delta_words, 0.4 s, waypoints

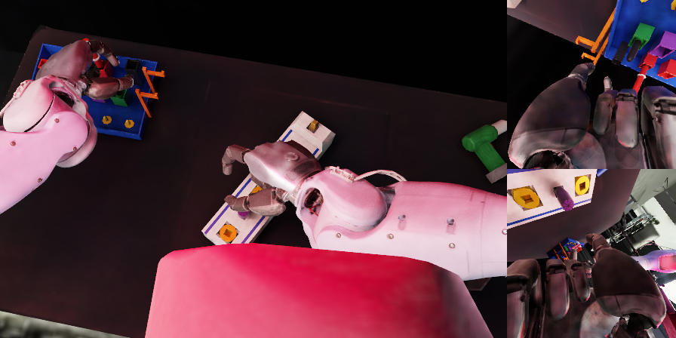R -36 652 207, -58 81 1, 7 6 -100, 35, tips -53 -66 200, -49 -110 200, -28 -75 101, -8 -76 93, 11 -84 84. L -240 656 424, 41 82 39, -67 -2 75, 32, tips -49 74 196, -47 115 195, -28 79 96, -7 80 91, 13 87 82. Camera 790, 0 94 34, 100 0 0

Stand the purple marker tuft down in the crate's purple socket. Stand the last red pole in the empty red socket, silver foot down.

R right 17 down 27 near 26 tipnear 3 cw 2 tipright 6 open 3t500500500i500500500 L right 0 open 2t500501500i500499500
